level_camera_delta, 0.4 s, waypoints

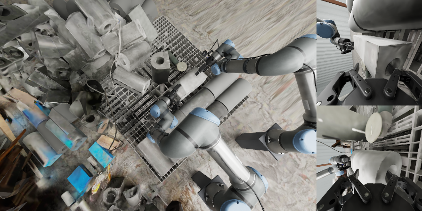R 310 1102 494, -65 55 -53, 43 84 34, 87. L 159 1097 384, 57 46 68, -30 89 -36, 88. Camera 1204, 1 97 22, 100 -1 0

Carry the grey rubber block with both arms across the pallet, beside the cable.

R500500500500499500457 L500501500500500500449
